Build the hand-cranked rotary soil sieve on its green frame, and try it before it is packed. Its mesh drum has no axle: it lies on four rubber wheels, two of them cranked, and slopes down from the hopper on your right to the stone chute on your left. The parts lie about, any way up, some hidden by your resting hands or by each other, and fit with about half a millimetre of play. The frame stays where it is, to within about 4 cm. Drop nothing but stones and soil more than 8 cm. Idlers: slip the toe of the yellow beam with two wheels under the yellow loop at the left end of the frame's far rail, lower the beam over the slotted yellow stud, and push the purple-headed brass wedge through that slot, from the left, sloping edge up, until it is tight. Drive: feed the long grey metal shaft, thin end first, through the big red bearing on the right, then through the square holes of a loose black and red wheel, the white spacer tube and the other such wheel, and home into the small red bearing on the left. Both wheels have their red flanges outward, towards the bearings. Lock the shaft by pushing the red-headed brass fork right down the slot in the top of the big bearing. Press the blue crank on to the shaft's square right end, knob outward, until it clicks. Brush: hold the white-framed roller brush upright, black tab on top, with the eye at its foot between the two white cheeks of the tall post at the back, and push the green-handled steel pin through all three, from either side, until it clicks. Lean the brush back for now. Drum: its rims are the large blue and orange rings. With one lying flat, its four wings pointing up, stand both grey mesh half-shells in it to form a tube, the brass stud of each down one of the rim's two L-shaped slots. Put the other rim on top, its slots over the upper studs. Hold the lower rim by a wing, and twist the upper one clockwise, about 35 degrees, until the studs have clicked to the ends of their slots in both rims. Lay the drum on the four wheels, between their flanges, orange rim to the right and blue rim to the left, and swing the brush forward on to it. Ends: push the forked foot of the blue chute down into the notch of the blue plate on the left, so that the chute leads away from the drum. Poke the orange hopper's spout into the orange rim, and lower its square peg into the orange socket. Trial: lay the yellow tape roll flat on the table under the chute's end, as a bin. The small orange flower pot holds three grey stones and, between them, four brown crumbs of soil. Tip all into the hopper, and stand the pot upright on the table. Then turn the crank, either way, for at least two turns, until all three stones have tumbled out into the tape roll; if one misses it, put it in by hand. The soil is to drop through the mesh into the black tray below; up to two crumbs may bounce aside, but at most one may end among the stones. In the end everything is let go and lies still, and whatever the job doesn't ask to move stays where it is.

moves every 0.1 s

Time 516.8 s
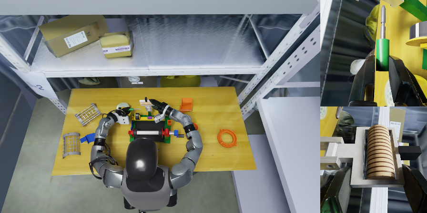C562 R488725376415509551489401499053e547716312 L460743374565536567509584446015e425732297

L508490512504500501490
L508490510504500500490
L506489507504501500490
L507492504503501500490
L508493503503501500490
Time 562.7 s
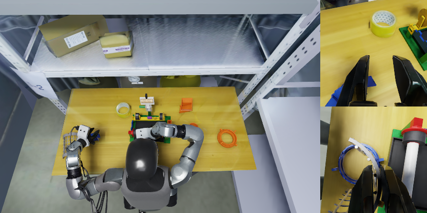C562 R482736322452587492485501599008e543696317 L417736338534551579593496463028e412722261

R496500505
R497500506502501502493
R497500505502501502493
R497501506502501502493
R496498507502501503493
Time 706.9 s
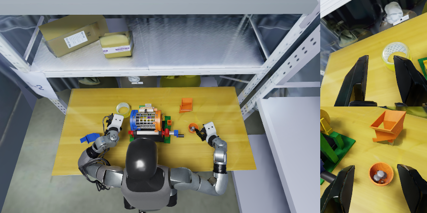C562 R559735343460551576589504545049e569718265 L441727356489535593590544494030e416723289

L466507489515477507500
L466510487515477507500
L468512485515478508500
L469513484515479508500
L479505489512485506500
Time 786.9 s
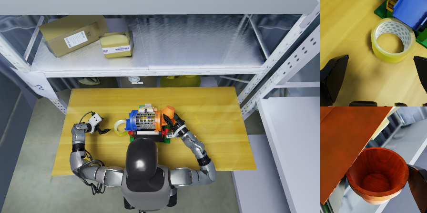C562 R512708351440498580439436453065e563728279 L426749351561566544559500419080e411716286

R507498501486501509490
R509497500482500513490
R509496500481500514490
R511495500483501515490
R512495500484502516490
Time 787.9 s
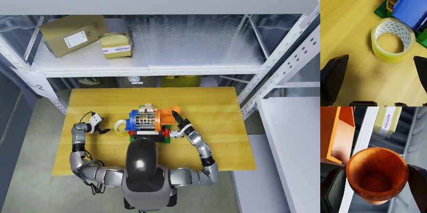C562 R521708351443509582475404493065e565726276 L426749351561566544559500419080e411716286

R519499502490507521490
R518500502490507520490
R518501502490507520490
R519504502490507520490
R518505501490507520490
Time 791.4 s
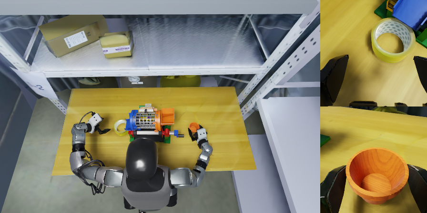C562 R558767356468526591594499533065e549742275 L426749351561566544559500419080e411716286

R497508500
R497505500
R497502500
R496500501
R497500501
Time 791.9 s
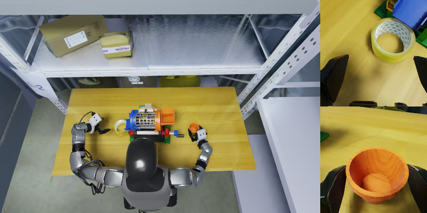C562 R558769355468526591594500533065e548742276 L426749351561566544559500419080e411716286

R497500501
R497500501
R497499501
R497499501
R497499501
R497499501
R497499501
R497499501
R498500501
R498500500
R498500500
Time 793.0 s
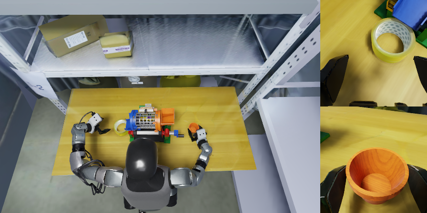C562 R558769356468526591594499533065e548742276 L426749351561566544559500419080e411716286

R498500500
R498500500
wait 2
R498500500500499500514
R498500500500499500510
R499500500500500500507
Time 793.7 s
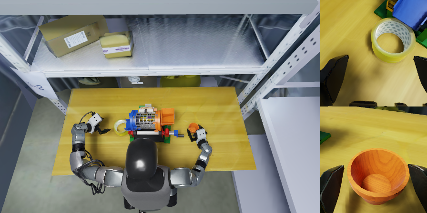C562 R557769356467526591594499534074e548742276 L426749351561566544559500419080e411716286

hold
hold
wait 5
R504497486
R508493473
R505479474499499506500
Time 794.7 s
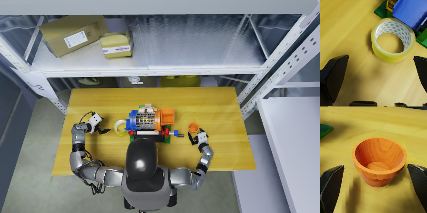C562 R559769349468528590594500534074e549742271 L426749351561566544559500419080e411716286

R500466484499498512500
R494465490497496518465
R491471491496496521465
R490478491495496523479
R490481491495496523500
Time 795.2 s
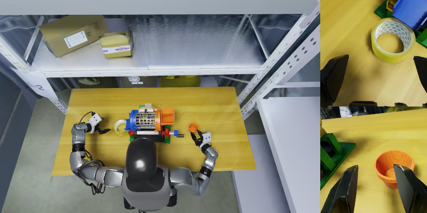C562 R556758344456525586588528538040e552739265 L426749351561566544559500419080e411716286

R491484491495496522500
R491485490494496522500
R491487490494496522500
R491488490495496523500
R491490490495496523500
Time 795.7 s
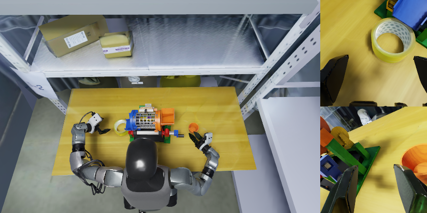C562 R551753341444518581574556538040e554738265 L426749351561566544559500419080e411716286

R492491490494496522500
R493492491494496522500
R492493491495496523500
R492495491495496523500
R492497491495496523500
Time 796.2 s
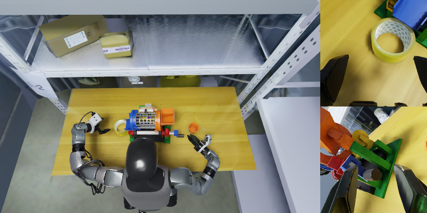C562 R546752336434506575546582534040e554738265 L426749351561566544559500419080e411716286

R492500491494496523500
R491501491494496523500
R491508491494496523500
R491514491494496523500
R491513498496498516500
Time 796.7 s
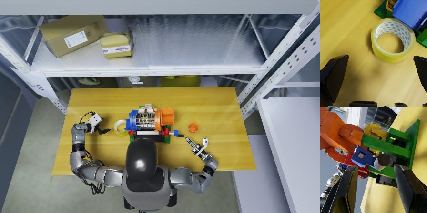C562 R541755332430491571515595527040e554738268 L426749351561566544559500419080e411716286

R490510505498500507500
R490503510
R492501510
R494498509
R497498506
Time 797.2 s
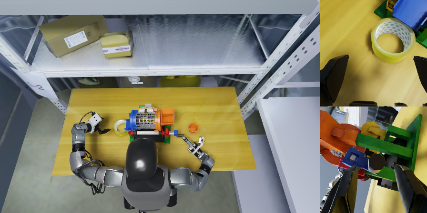C562 R537757335430490571512596526040e551740270 L426749351561566544559500419080e411716286

R498497505
R497497505
R496496506
R496496507
R497496507
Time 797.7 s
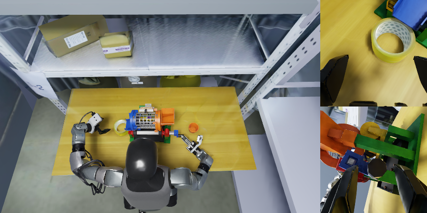C562 R535757338430490571512596525040e550741271 L426749351561566544559500419080e411716286

R499496505
R501497502
R502497501
R502497501
R502497501
R502497501
R501497501
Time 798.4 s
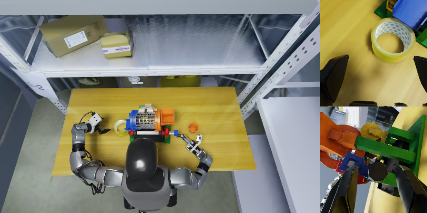C562 R534756338430490571512596526040e550741272 L426749351561566544559500419080e411716286

R501498501
hold
hold
hold
R501499500500500500460
R500499500500500500460
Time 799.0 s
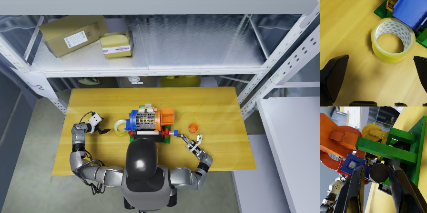C562 R534756338430489571511596526022e550741272 L426749351561566544559500419080e411716286

R500500500500499500475
R500500500500499500482
R500500500500500500482
R500500499500500500482
hold
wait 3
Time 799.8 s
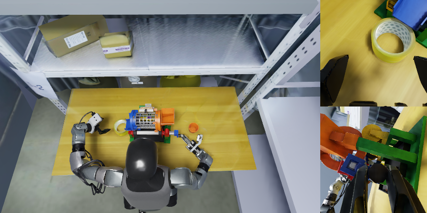C562 R535756338431489571511596526018e550741271 L426749351561566544559500419080e411716286

R499496491
R497493483
R496485481
R496480485
R496476491
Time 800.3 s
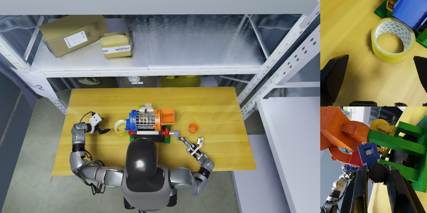C562 R534751332431489571511596525018e549741265 L426749351561566544559500419080e411716286

R496473496
R497473504
R498473510
R499480517
R500486521
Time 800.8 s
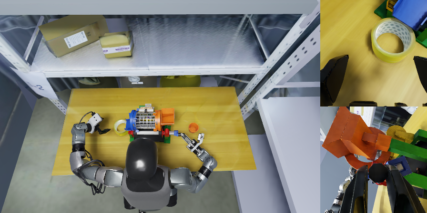C562 R533740336431488571511596527018e549742268 L426749351561566544559500419080e411716286

R502494523e511494517
R502500524e513492516
R502507524
R502513524
R503519518
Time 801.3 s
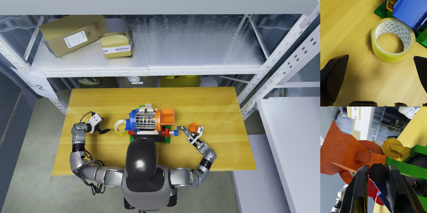C562 R533742346431488571510596526018e552740276 L426749351561566544559500419080e411716286

R504524514
R503527506
R503529500
R502527492
R501525486
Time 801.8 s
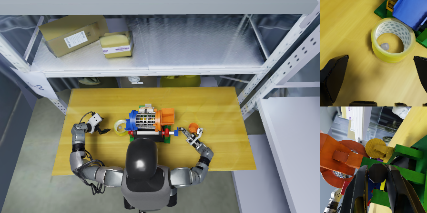C562 R535752347431488572510596526018e552739278 L426749351561566544559500419080e411716286

R499518480
R498512476
R496503475
R496496476
R496489479
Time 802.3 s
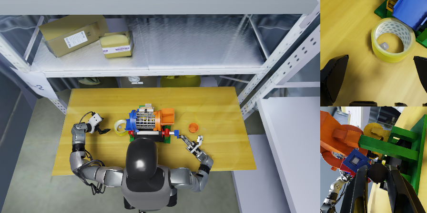C562 R535755336431488571511596526018e552740269 L426749351561566544559500419080e411716286

R496484482
R495479488
R495475492
R496473500
R497471505
